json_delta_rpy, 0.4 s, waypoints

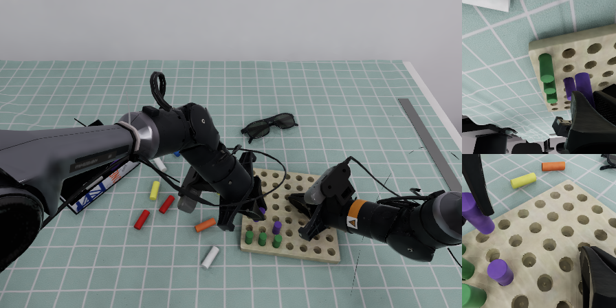R 331 -113 25, 58 60 -55, 72 -70 -1, 0. L 283 -28 72, -13 -52 -84, 95 -31 4, 12. Camera 25 32 554, 63 -2 -78, -2 -100 2

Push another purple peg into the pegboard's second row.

{"right": {"position": {"x": -2.0, "y": -2.0, "z": -4.0}, "rotation": {"roll": -1.5, "pitch": 1.9, "yaw": -0.1}}, "left": {"position": {"x": -6.1, "y": -5.9, "z": -12.0}, "rotation": {"roll": -0.2, "pitch": 0.2, "yaw": -0.1}, "grip": 0.00}}
